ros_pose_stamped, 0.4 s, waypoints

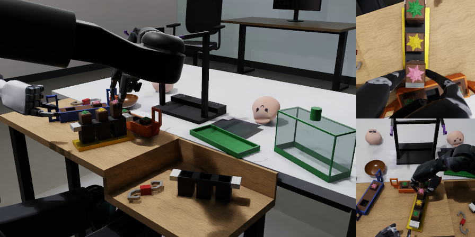R 421 2 104, -24 5 -97, 26 97 -1, 26, tips -4 94 169, -4 139 184, -15 93 120, -33 96 122, -55 97 119. L 278 78 104, 89 -31 -32, -35 -94 -5, 45, tips -1 105 160, -1 172 167, 8 104 106, 27 105 107, 46 109 110. Camera -155 -801 418, 67 66 -34, 70 -72 -1
right_pose: {position: {x: 0.4207, y: 0.0021, z: 0.1041}, orientation: {x: -0.130, y: -0.984, z: -0.010, w: 0.124}}
right_gripper: {position: 0.0263}
right_thumb: {thumb_x: -0.0036, thumb_y: 0.0938, thumb_z: 0.1686}
right_index: {index_x: -0.0041, index_y: 0.1391, index_z: 0.1844}
right_middle: {middle_x: -0.0155, middle_y: 0.0928, middle_z: 0.1197}
right_ring: {ring_x: -0.0333, ring_y: 0.0956, ring_z: 0.1221}
right_little: {little_x: -0.0547, little_y: 0.0965, little_z: 0.1194}
left_pose: {position: {x: 0.2780, y: 0.0783, z: 0.1039}, orientation: {x: 0.798, y: -0.157, z: 0.576, w: 0.084}}
left_gripper: {position: 0.0446}
left_thumb: {thumb_x: -0.0010, thumb_y: 0.1053, thumb_z: 0.1598}
left_index: {index_x: -0.0009, index_y: 0.1721, index_z: 0.1669}
left_middle: {middle_x: 0.0084, middle_y: 0.1038, middle_z: 0.1062}
left_ring: {ring_x: 0.0271, ring_y: 0.1049, ring_z: 0.1069}
left_little: {little_x: 0.0457, little_y: 0.1094, little_z: 0.1096}

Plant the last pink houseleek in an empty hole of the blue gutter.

right_pose: {position: {x: 0.4333, y: 0.0981, z: 0.1795}, orientation: {x: -0.144, y: -0.977, z: -0.056, w: 0.146}}
right_gripper: {position: 0.0159}
right_thumb: {thumb_x: -0.0036, thumb_y: 0.0937, thumb_z: 0.1686}
right_index: {index_x: -0.0041, index_y: 0.1393, index_z: 0.1845}
left_pose: {position: {x: 0.2779, y: 0.0783, z: 0.1040}, orientation: {x: 0.798, y: -0.157, z: 0.576, w: 0.084}}
left_gripper: {position: 0.0496}
left_thumb: {thumb_x: -0.0009, thumb_y: 0.1060, thumb_z: 0.1596}
left_index: {index_x: -0.0009, index_y: 0.1716, index_z: 0.1670}
